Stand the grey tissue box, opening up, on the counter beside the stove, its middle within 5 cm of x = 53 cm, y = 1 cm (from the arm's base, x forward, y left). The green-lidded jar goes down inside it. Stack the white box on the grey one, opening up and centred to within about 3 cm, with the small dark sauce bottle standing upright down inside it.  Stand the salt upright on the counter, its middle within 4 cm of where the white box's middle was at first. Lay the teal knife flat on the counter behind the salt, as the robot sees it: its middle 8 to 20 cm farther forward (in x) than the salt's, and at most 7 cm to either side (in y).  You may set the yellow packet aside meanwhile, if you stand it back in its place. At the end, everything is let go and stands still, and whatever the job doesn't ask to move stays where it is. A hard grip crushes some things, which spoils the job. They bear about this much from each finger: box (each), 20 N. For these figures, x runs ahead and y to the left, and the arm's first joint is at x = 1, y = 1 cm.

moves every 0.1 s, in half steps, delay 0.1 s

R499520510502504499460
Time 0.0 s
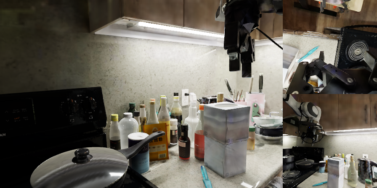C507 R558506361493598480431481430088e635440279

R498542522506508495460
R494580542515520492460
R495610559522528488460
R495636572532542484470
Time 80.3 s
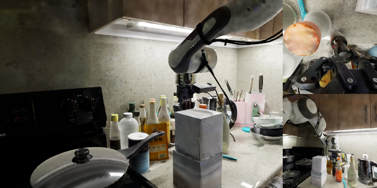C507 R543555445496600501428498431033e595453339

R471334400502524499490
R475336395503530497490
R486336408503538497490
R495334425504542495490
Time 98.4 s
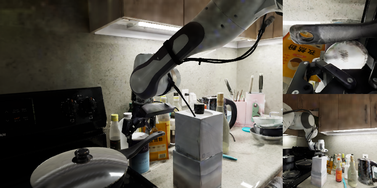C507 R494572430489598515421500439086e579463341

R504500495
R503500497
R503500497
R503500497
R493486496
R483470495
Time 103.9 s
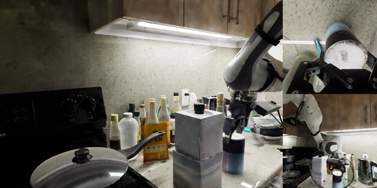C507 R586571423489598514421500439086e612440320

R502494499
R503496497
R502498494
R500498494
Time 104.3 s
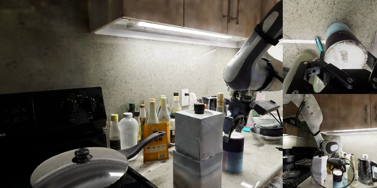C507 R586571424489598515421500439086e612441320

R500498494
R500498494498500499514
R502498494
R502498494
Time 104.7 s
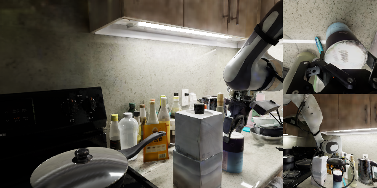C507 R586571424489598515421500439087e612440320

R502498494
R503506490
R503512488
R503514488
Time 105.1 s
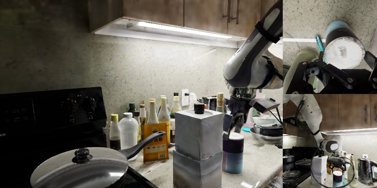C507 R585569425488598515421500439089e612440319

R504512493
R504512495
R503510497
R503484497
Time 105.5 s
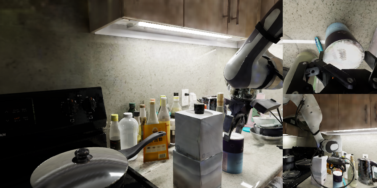C507 R586570423489598514421500439089e612440319

R503458497
R508436488
R515416479
R534414456
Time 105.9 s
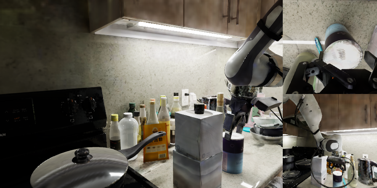C507 R586567422489599513421499438089e613439316

R552422432
R564436412
R568448403
R560456411
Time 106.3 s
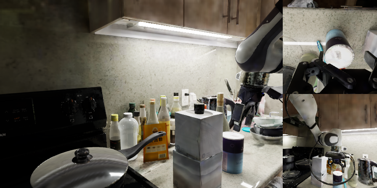C507 R593557413489599512421499439089e618437303

R551462421
R539468439
R531472453504496499500
R521480471504496499500
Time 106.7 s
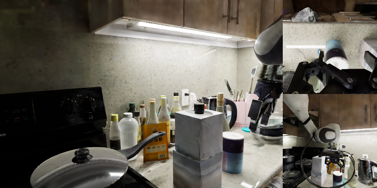C507 R599553404489599512420499440089e622437291

R515484484
R511488493
R509490497
R509492498
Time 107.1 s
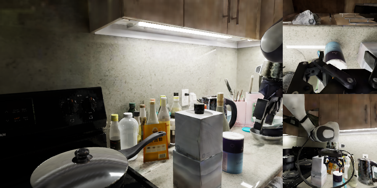C507 R600552402489599513420499440089e623437287

R508492500
R508492500
R504492499
R501496498
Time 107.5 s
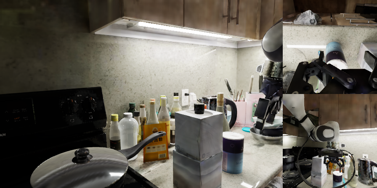C507 R601551402489599514421500439089e623437286

hold
hold
hold
hold
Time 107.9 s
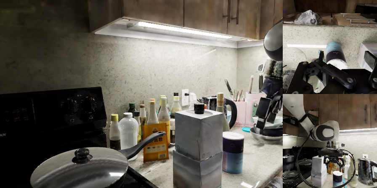C507 R602551401489598514421500439089e624437285

hold
hold
hold
hold
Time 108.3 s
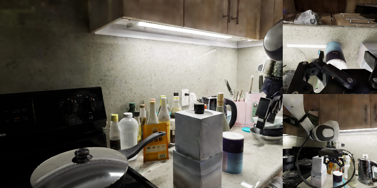C507 R601551401489598514421500438089e624437285

hold
hold
hold
hold
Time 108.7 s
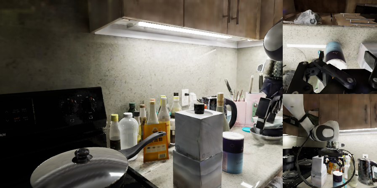C507 R601551401489598514421500438089e624437285

hold
hold
hold
hold
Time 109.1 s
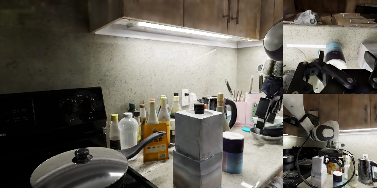C507 R601551401489598514421500438089e624437285

done
